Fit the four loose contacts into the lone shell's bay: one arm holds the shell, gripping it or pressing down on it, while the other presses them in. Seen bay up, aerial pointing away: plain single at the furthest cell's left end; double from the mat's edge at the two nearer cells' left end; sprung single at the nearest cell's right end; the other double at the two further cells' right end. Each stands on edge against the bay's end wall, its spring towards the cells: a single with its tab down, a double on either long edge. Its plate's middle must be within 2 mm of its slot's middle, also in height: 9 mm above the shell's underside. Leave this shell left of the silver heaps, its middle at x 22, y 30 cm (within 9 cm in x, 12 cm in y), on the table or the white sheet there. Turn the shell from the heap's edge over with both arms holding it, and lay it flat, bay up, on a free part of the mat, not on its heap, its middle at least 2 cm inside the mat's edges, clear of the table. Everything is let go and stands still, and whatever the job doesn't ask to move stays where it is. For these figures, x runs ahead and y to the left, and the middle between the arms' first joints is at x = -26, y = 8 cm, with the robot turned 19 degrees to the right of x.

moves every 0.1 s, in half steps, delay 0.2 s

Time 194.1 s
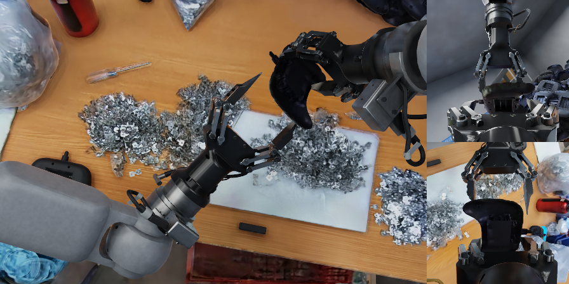C572 R531696334457584532431446548067e601618229 L526694325569471566569553451088e398674294

Re511516501 L513490511e512484507
L510492508e512484507
L505496503500500500492
L500500500500500500492
L500500500500500500484
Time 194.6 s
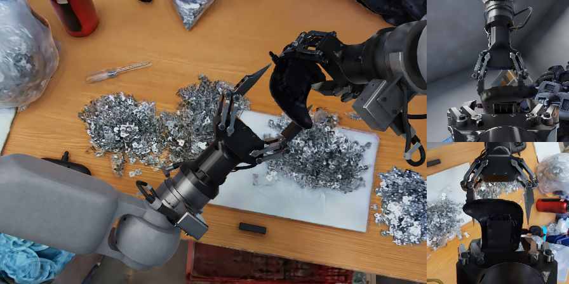C572 R532696334457584532431446548067e603620229 L529692328569470566569553451087e401672296

L500500500500500500484
L500500500500500500484
L500500500500500500484
L501500498500502500484
L501500498500502500492
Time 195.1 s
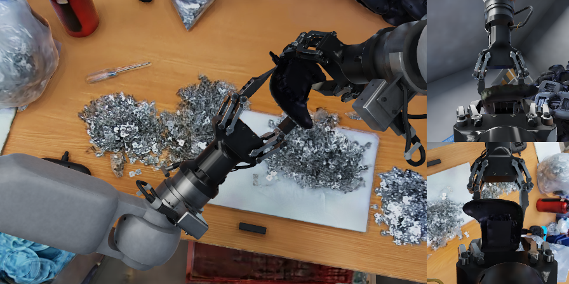C572 R532696334457584532431446548067e603620229 L529692328569470566569553451068e401672296

L500500500500500500492
R498498501505506513490 L501500498506508515492
R498498501511514528490 L501500498511514528490
R498500499513516534490 L499500496513516534490
R497500497512516532490e550568452 L499502496513516534490
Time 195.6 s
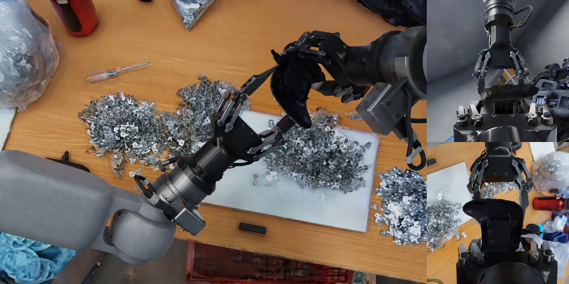C572 R532695334453580536436440549067e606623227 L529692329573473563564559450067e398668294

R496498499514516531490e544570454 L498500499515516533490
R496500499514516531490 L498500499515516533490
R498500499512514532490 L499500496514516531490
R497500497512514532490 L499500496514516531490
R498500499514516531490 L499502498515516533490
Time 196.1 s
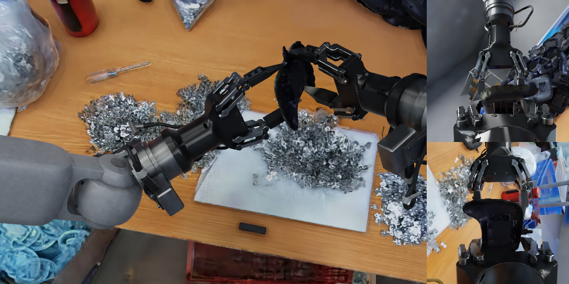C572 R532695335439558553464419547067e617639214 L530692329587491548535580452067e389651288

R498500499514516531490 L499500498515516533490
R498500499514516531490 L498500499514518531490
R498500499514516531490 L498502499514518531490e492458475
R497500497514516531490 L499502498516516531490
R499500498514516531490e505536488 L499500498516516531490
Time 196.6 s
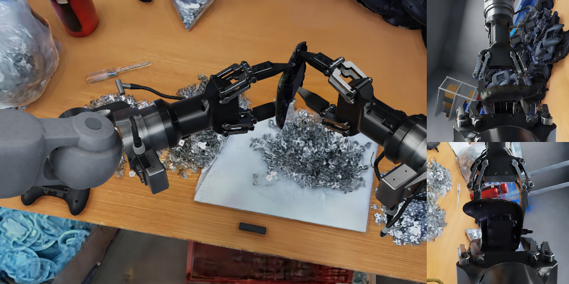C572 R532695335434531569497408538067e621651205 L530692328593512535503592460067e386636281

R499500498514516531490e504532499 L499500498516516531490
R499500498514516531490 L499500498516516531490
R499500498514516531490 L499500498516516531490
R500500500514514531490 L498500501516516531490
R498502501514514531490 L498500501516516531490
